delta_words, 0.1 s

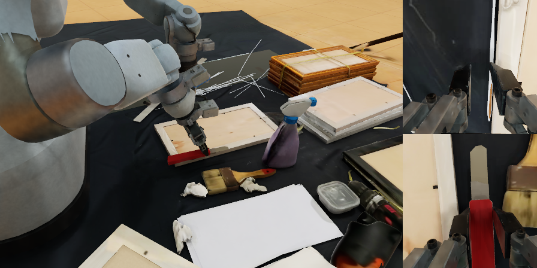R 10 552 687, 35 93 13, 36 0 -93, 23. L -49 577 945, -1 100 0, 39 0 -92, 19. Camera 610, 0 59 81, 100 0 0

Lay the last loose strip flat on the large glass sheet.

R right 0 tipaway 0 close 23 L right 5 down 10 near 1 tipright 1 close 6
